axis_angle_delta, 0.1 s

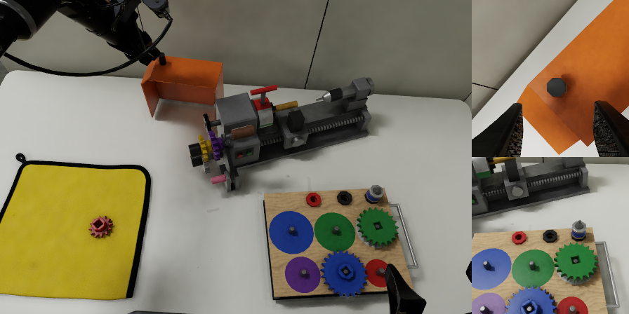R 117 -285 267, 86 13 -50, 11 -99 -7, 100. L 534 151 215, 40 -36 -84, -75 -66 -7, 40. Camera 6 -54 708, 51 3 -86, 6 -100 0

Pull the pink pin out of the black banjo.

left position: -2.9 0.6 -0.3; rotation: 0.68 -0.59 0.43 8.1; gripper: 4.0
